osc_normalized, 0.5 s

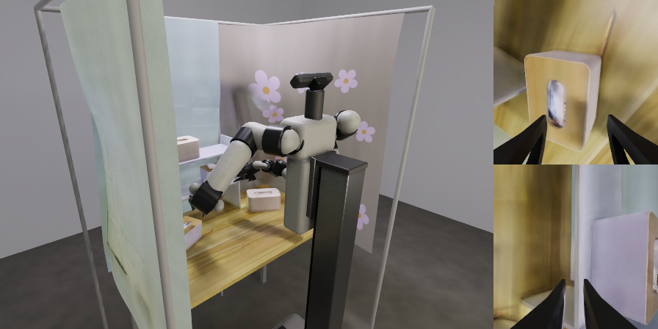R 441 -14 225, 66 45 -60, 66 3 75, 15. L 390 224 153, 39 5 -92, -83 -41 -38, 52. Camera -629 809 795, 72 -60 -34, -64 -77 0

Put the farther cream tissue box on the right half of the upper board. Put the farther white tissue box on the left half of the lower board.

[0.004, -0.334, -0.098, 0.128, 0.361, 0.194, 0.64, -0.196, 0.062, -0.044, 0.296, -0.030, 0.027, -0.32]
